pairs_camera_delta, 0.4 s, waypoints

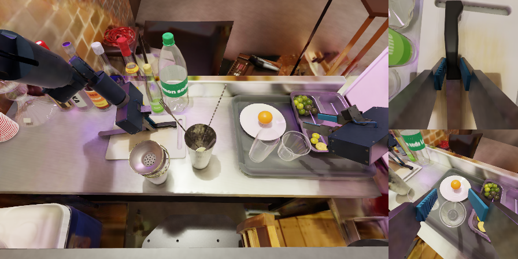R 327 -22 498, -38 -24 89, 86 -43 26, 51. L -163 -16 708, 38 46 80, 13 83 -54, 22. Base. Head 0 57. Camera 618, -1 -54 -84

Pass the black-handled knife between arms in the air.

R: position x=+0 y=+0 z=+0 rotation rx=+0.1 ry=+0.0 rz=+0.1 grip=-1 | L: position x=-23 y=-20 z=-70 rotation rx=-0.2 ry=+0.1 rz=+0.0 grip=-22
